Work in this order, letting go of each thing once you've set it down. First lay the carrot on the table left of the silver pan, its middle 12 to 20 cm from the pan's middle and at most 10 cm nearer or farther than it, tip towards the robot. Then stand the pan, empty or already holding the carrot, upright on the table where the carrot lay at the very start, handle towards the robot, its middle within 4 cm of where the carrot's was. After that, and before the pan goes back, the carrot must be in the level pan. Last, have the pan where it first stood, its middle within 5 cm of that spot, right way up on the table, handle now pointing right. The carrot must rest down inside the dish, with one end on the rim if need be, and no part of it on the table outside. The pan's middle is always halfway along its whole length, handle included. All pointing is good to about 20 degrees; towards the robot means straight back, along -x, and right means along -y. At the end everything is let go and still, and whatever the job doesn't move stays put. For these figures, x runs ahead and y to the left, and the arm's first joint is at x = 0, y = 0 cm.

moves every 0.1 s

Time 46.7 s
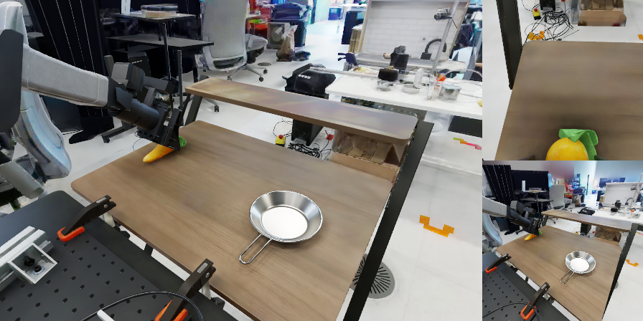C533 R449593419544564563582499443063

R499500499500500500460
R499500499500500500460
R500500499500500500466
R500500499500500500485
R500500499500500500486
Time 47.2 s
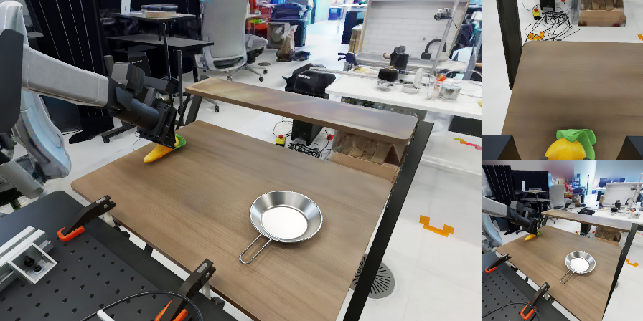C533 R449593419544564563582499443029

R499500499500500500486
hold
R500492498
R500483497501500499490
R500472496502500499490
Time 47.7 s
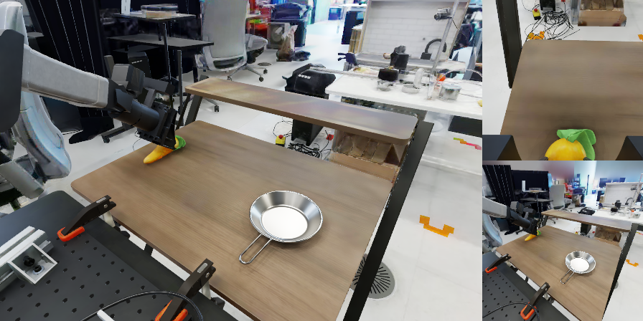C533 R449594419544564563582499443029

R499461495503500498490
R500454497504500498490
R501448500505500497490
R501449501506500497490
R501454500505500497490
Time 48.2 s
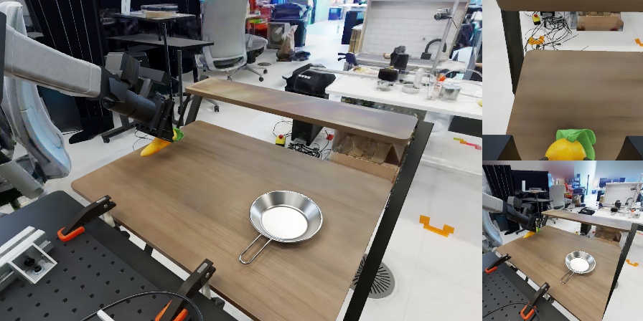C533 R449586417545562564582499443029

R500465499503500498490
R500473501503499498490
R499478500
R499478500
R500475502503500499490
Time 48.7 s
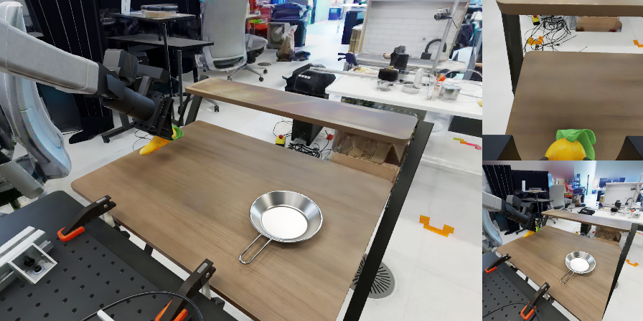C533 R449585416546562564582498443029

R500472504504500499490
R500474504504500499490
R499479503
R499490502
hold
